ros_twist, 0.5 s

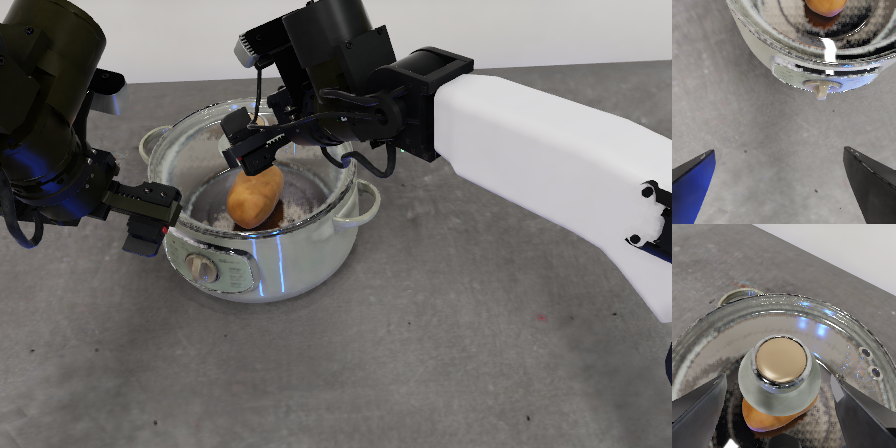R 477 73 208, 63 51 -59, 63 -78 0, 65. L 344 206 199, 35 -6 -94, -32 -94 -6, 78. Camera -35 24 610, 68 -3 -74, -5 -100 0

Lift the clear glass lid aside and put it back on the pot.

right_twist: {linear: {x: 0.046, y: 0.036, z: -0.049}, angular: {x: -0.01, y: 0.01, z: 0.00}}
right_gripper: {position: 0.061}
left_twist: {linear: {x: 0.000, y: 0.000, z: 0.000}, angular: {x: 0.00, y: 0.00, z: 0.00}}
left_gripper: {position: 0.078}
